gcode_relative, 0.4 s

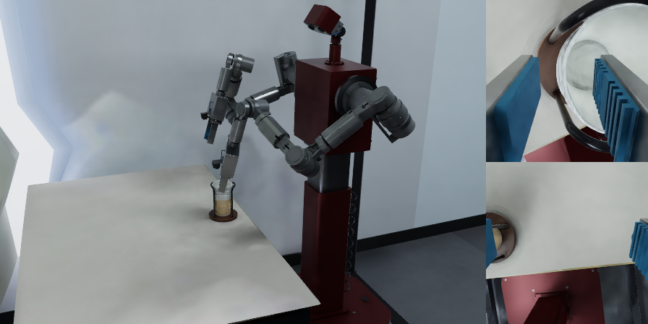R 403 -197 242, 30 6 -95, -15 -98 -11, 74. L 420 15 134, 17 -24 -96, -37 -91 16, 28. Camera 946 1680 857, -32 -88 -34, -94 34 0

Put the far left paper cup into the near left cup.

T1 G91 G1 X0.0 Y0.0 Z0.0 A0.0 B0.0 C0.0 S74.0
T2 G91 G1 X1.7 Y2.7 Z18.6 A0.1 B0.1 C0.1 S27.5
